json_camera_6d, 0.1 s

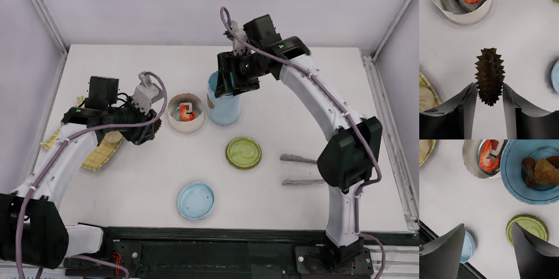R 45 -132 911, -56 8 82, 80 -19 57, 54. L -164 -28 917, 56 -6 83, 68 61 -41, 28. Camera 945, 0 -50 -87
{"right": {"position": [0.045, -0.132, 0.911], "rotation": [-0.207, -0.977, -0.042, 0.799, -0.194, 0.569], "gripper": 0.054}, "left": {"position": [-0.164, -0.028, 0.917], "rotation": [0.481, -0.791, -0.378, 0.678, 0.609, -0.412], "gripper": 0.028}}

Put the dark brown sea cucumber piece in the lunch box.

{"right": {"position": [0.048, -0.114, 0.886], "rotation": [-0.177, -0.984, 0.036, 0.752, -0.112, 0.649], "gripper": 0.053}, "left": {"position": [-0.125, -0.023, 0.902], "rotation": [0.467, -0.747, -0.474, 0.608, 0.660, -0.440], "gripper": 0.021}}
